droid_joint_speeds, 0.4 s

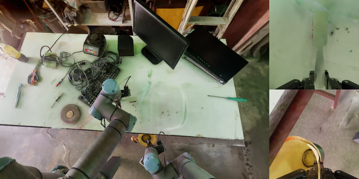R joints 125 -64 148 -181 -99 -83, 245 -27 -87, 19 -6 -98, -88 -46 -15, 5. L joints 65 -74 115 -131 -89 -128, 518 212 52, 0 3 -100, -97 -23 0, 22. Camera 321 58 948, 31 5 -95, 6 -100 -3

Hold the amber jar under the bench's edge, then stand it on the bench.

[0.14, 0.02, -0.14, 0.14, -0.02, 0.14, 1.00, 0.00, 0.07, 0.03, -0.10, 0.00, 0.00, 1.00]
